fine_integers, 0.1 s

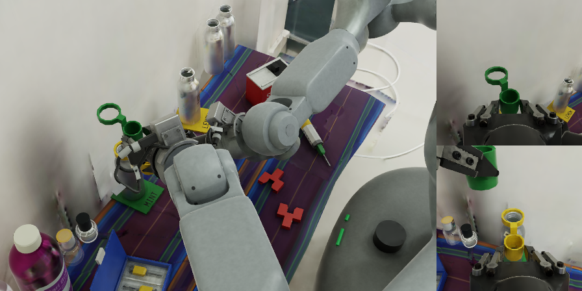R 591 113 127, 79 20 -58, 25 -97 1, 34. L 584 154 268, 73 -43 -53, -50 -86 0, 34. Camera 141 676 1068, 29 -55 -78, -89 -46 0
59050,11293,12729,-26811,-3561,-13794,3428,58414,15433,26757,24605,-6653,13596,3418

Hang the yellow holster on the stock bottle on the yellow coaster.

59177,11117,13568,-26779,-3525,-13847,0,58404,15423,26750,24612,-6657,13590,0
